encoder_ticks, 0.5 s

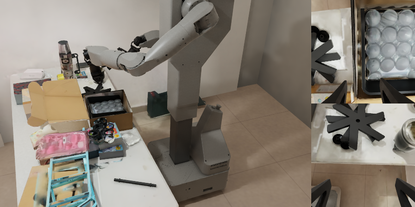R joints 44 -15 -17 126 -9 -45 9, 304 -386 211, 62 -6 -78, 4 -99 11, 89. L joints 60 7 -87 -69 -22 -31 83, 516 -159 239, -19 1 -98, 6 100 -1, 44. Torso joints -165. Base. Camera 799 1699 1334, -28 -78 -56, -94 34 0
2552,1879,1856,3476,1948,1535,2148,89,2736,2127,1056,1264,1801,1697,2991,44,-165,0,0,2048

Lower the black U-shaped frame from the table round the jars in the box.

2552,1879,1856,3476,1948,1535,2148,89,2748,2130,1040,1260,1808,1700,2986,45,-165,0,0,2048
